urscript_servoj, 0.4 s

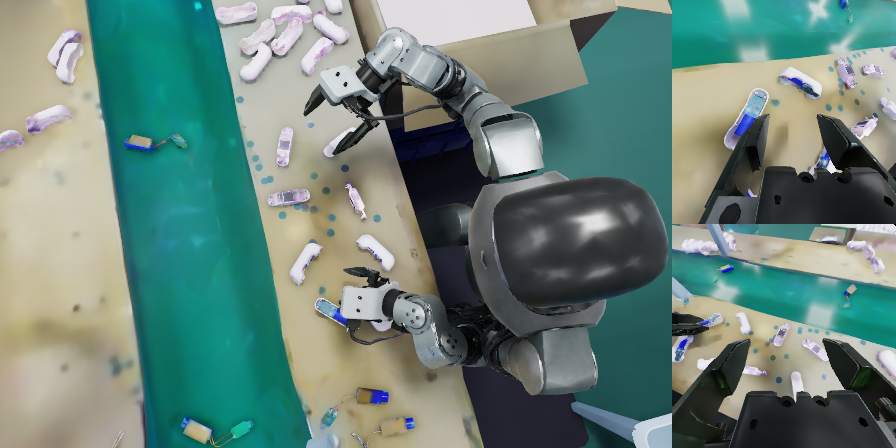R joints -9 -45 -48 -40 9 80 77, 238 -266 185, 73 37 -58, 41 -91 -6, 82. L joints -16 -2 -12 -40 -64 81 55, 238 -9 68, 63 -41 -66, -30 -91 27, 54. Camera 266 48 864, -3 -21 -98, -99 16 0
servoj([-0.1526, -0.7812, -0.8463, -0.6956, 0.1559, 1.3905, 1.3433]) # right
rq_move(0) # right
servoj([-0.2870, -0.0362, -0.2065, -0.7036, -1.1156, 1.4153, 0.9549]) # left
rq_move(88) # left

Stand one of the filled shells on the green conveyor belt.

servoj([-0.3652, -0.0427, -0.3904, -0.6273, -1.4705, 1.5670, 1.3132]) # left
